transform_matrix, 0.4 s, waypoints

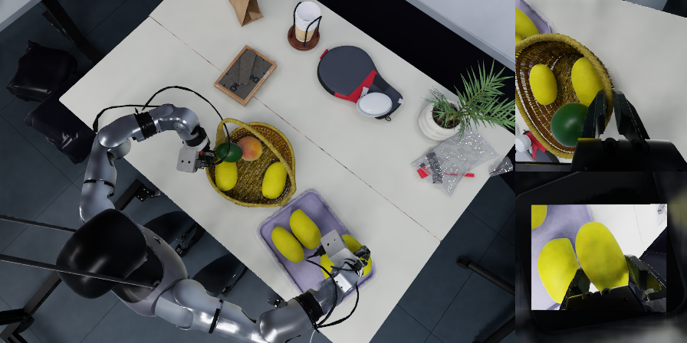R 351 -373 84, 52 -9 -85, 82 -23 53, 56. L 284 86 74, -13 -43 -89, -43 84 -34, 11. Camera 146 -216 1075, 20 18 -96, 65 -76 0
right matrix: 0.241 0.820 0.519 0.351 0.969 -0.228 -0.090 -0.373 0.045 0.525 -0.850 0.084; gripper: 0.056
left matrix: -0.891 -0.434 -0.134 0.284 -0.343 0.835 -0.430 0.086 0.299 -0.337 -0.893 0.074; gripper: 0.011

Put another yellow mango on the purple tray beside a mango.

right matrix: 0.222 0.789 0.573 0.353 0.975 -0.195 -0.109 -0.376 0.026 0.583 -0.812 0.068; gripper: 0.016
left matrix: -0.890 -0.435 -0.134 0.284 -0.343 0.835 -0.430 0.086 0.299 -0.337 -0.893 0.074; gripper: 0.000
